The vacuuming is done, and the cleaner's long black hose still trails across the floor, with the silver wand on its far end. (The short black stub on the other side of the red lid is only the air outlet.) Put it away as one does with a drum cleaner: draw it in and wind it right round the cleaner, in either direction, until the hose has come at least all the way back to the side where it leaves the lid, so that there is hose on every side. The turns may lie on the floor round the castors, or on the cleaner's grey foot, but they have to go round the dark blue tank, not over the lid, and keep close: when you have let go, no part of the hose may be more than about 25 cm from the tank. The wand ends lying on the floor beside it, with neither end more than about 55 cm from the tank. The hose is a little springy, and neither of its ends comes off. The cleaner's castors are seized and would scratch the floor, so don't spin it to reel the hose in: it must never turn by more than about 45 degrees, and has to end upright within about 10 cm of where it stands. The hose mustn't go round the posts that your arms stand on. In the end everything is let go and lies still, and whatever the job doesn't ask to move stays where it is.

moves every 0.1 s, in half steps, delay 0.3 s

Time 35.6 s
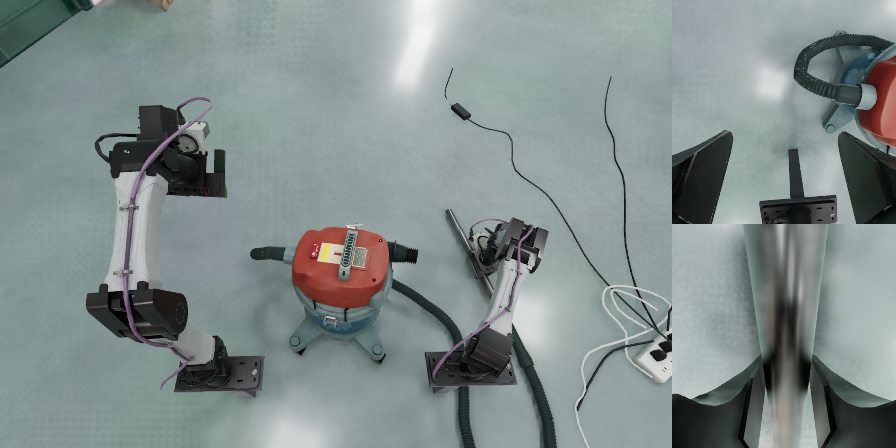C557 R633813389499599517597497524034 L421662376505584555600499493087

R523290583558504506490
R519274623569502502490
R502276635571502503490
R479290626566500506490 L508502518504502501500
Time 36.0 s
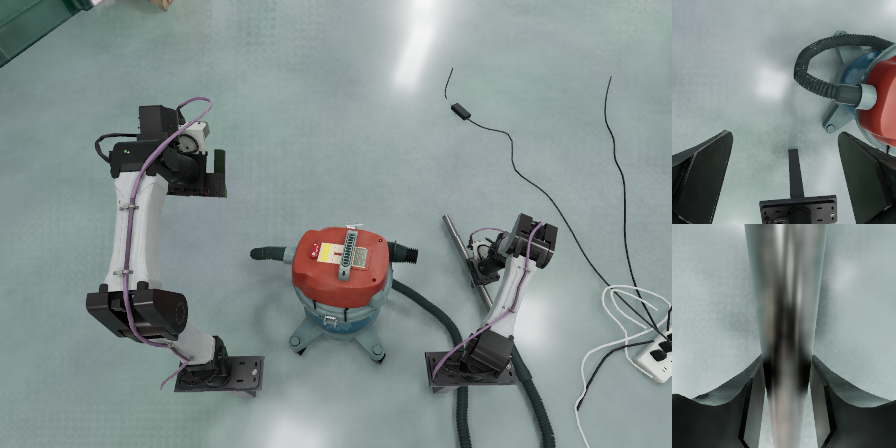C557 R626804379490597521597505524034 L421662376505584555600499493087

R459304618560498507490 L517506536508504502500
R445306615560496508490 L537510575516508501500
R441298614559496510490 L555510610526510501500
R447290616563498511490 L569510637537512500500
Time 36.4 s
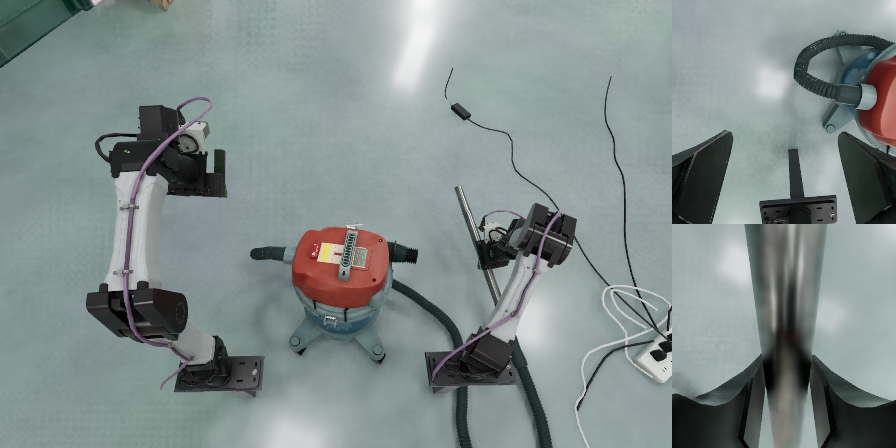C557 R624781390490590543598501522034 L422663377505584554600499492087

R450284618565502510490 L577506649543512499500
R449282616565502510490 L587504649548510496500
R441280614565502512490 L596506645550510494500
R436276609565502512490 L610508629551510490500
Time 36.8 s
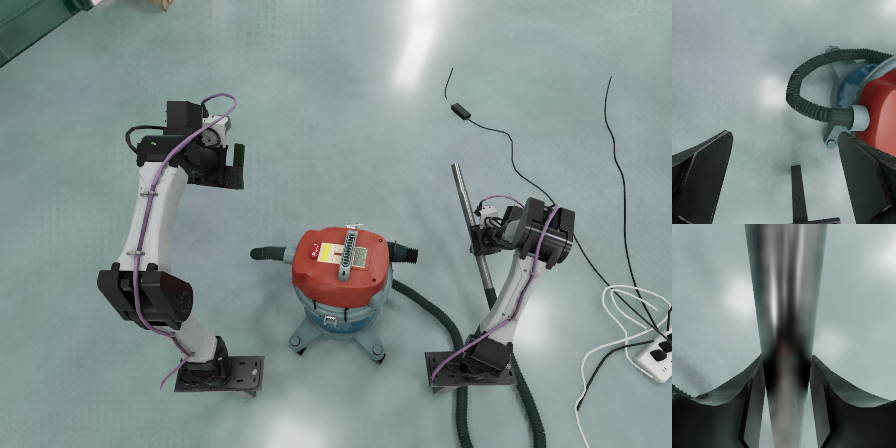C557 R614765398486581557598502522034 L432667392510579561598501483087

R435272603565502512490 L620508619552510488500
R435266593563502511490 L635502598554510485500
R435262586563504509490 L644498584557510483500
R436258579562506507490 L649492568556510479500
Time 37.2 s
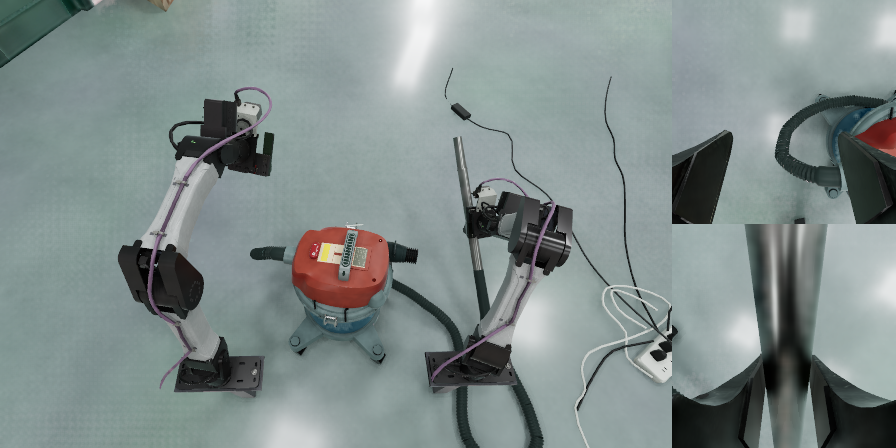C557 R604747408484570570598503520034 L448672408517567573596504474087

R436256570560508507490 L650486562556510475500
R439254565558512504490 L650482556555510471500
R444250560558514504490 L651480550554510468500
R448244554556516504490 L653478542550512466500
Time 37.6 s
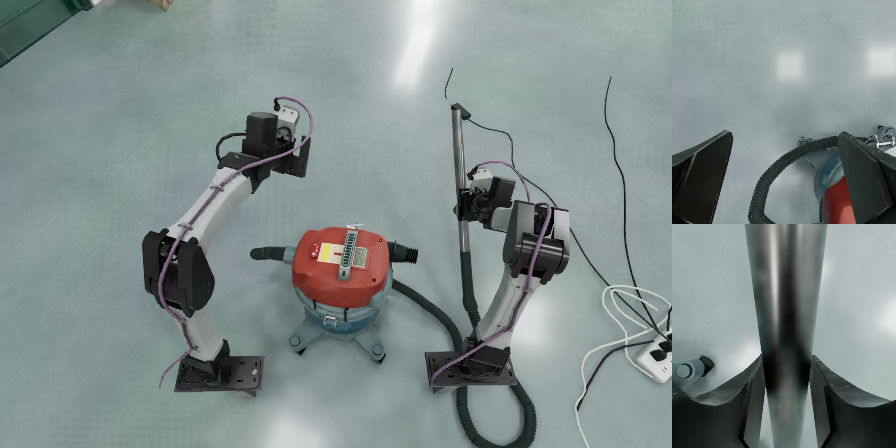C557 R592729415481559579598505520034 L472676416529550582593505464087

R451236549558518506490 L654476537549512463500
R452224543558518506490 L651478520548512459500
R454216535558520506490 L650476505548514455500
R456210525556520508490 L642470475547516453500
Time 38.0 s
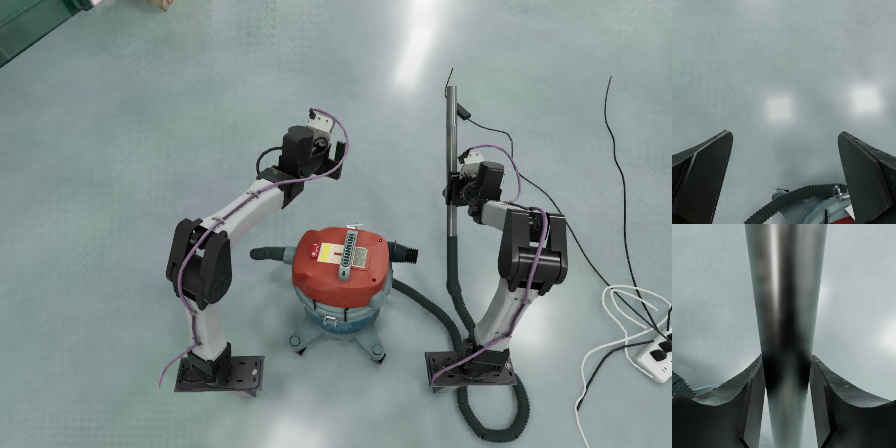C557 R581713420482550585598505517034 L496678421541530586590503456087

R458210516554522507490 L635466451545516450500
R463210502552522507490 L622464424542516447500
R465212493551524509490 L613462409540516445500
R469214481549524508490 L597464400536516446500
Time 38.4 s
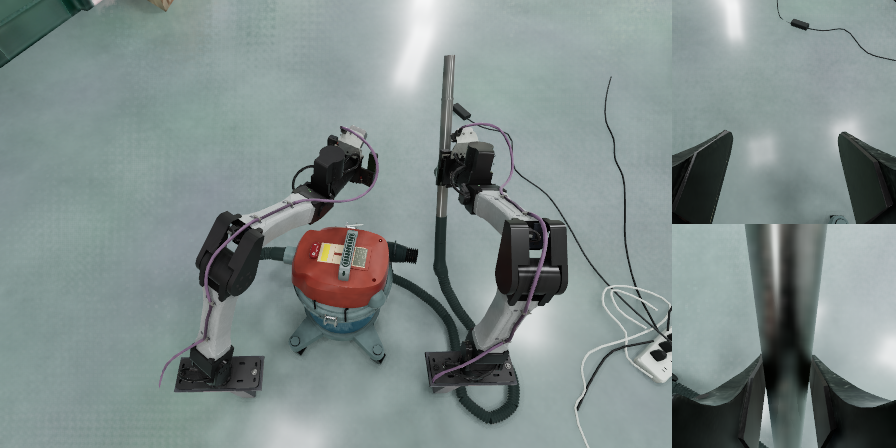C557 R571692424486541590599504513034 L520682418553509584585498447087

R473216472547524508490 L585464397532516447500
R487242465545522510490 L559464416526512452500
R498266459543522509490 L539464433521508459500
R513304460539518510490 L510468461515502468500
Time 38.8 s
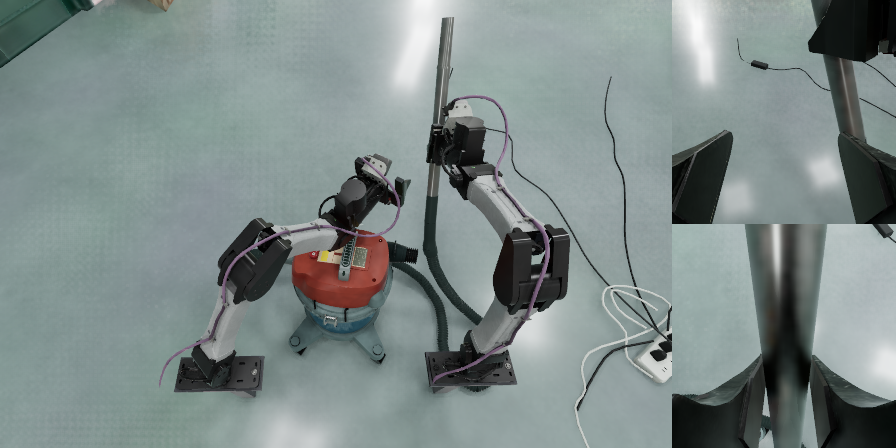C557 R562670427492535593600502508034 L540682403562487577577492437087

R520332463537516510490 L494476480509500475500
R522344466535512509490 L488486491506498483500
R522346466537510510490 L489496494503500486500
R517344467539508510490 L489504494500500490500
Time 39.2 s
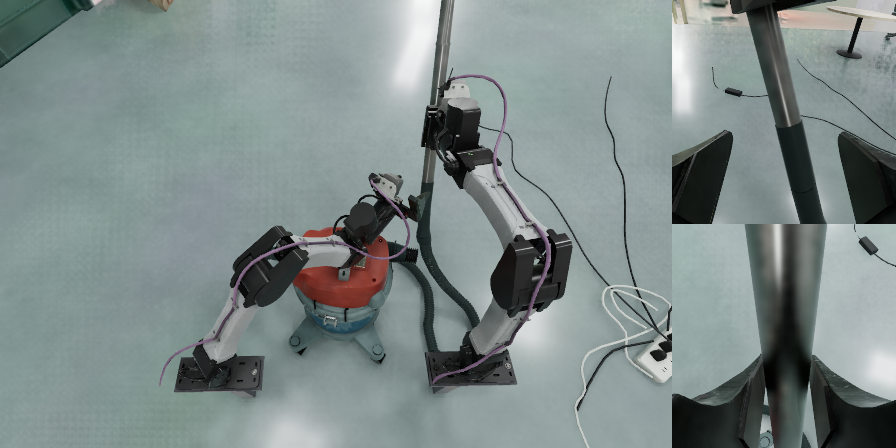C557 R559660426497532595600501503034 L547678395563473573573487433087

R517342469539508510490 L491508494500500492500
R514346470539506510490 L493506494502500492500
R512360474535504509490 L496500497501500494500
R507392477529502508490 L496496499
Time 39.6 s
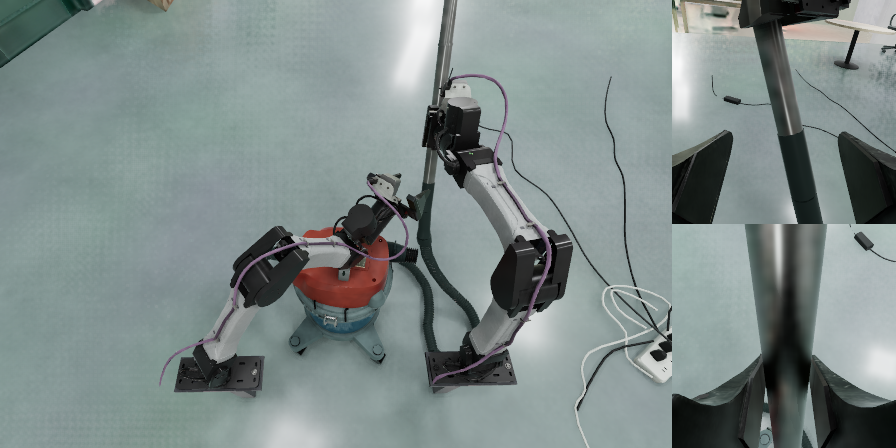C557 R560658425499532595600501500034 L546677395562471573573486433087

R503432486520500504490 L498494500
R500472498510500502490 L500494500
R499500506
R499510506
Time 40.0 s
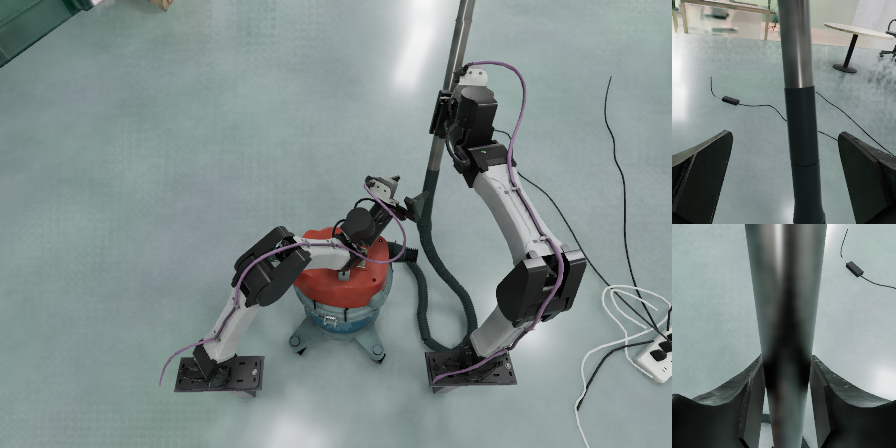C557 R561641421501518598600505499034 L546678395561469573572484433087

R497512505
R499512506
R499512506
R499512506
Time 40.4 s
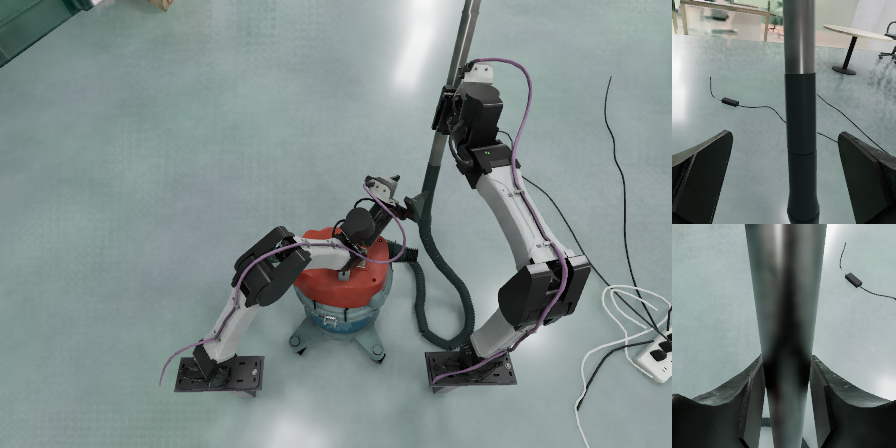C557 R561639421501516599600505499034 L546678395561469573572484433087

R499512506
R499512506
R499512506
R497512505
R499512506 L511484506496502501500
R497512504 L520472512492502500500
R500510502 L548446535490504500500
R498508500 L570422556488506498500
R500506500 L577436569490506500491
R500506500 L577488571486504507491
R498506500 L562544564482504517486
